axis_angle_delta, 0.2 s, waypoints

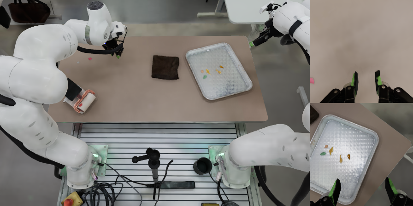R 514 -486 233, 32 29 -90, 67 -74 0, 87. L 554 242 77, 6 -4 -100, -45 -89 1, 36. Camera -164 10 971, 42 1 -91, 0 -100 -1

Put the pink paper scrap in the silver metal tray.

right position: 0.0 0.0 0.0; gripper: 8.7
left position: 0.6 3.2 -0.6; rotation: -0.03 0.70 0.72 1.4
